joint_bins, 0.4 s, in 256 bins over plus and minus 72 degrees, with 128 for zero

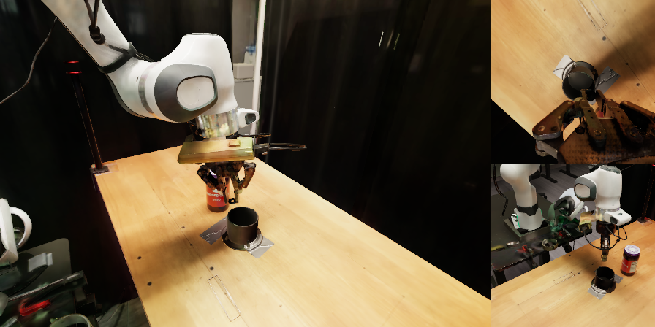R joints 35 14 -23 -132 -3 153 -36, 550 96 128, 14 -9 -99, -77 61 -17, 23. Camera 307 -314 472, 50 73 -47, 84 -54 5

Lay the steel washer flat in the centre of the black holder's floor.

120 134 133 137 132 123 115 1
